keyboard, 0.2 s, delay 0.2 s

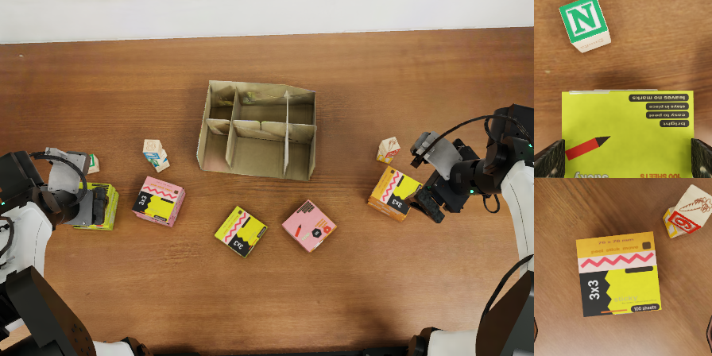R 299 768 294, -35 90 27, 63 2 78, 100. L -354 836 281, 4 90 44, 100 -1 -8, 77. Camera 899, 1 93 37, 100 -1 0

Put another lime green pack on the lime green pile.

R> x1 L> a1 r3 z10
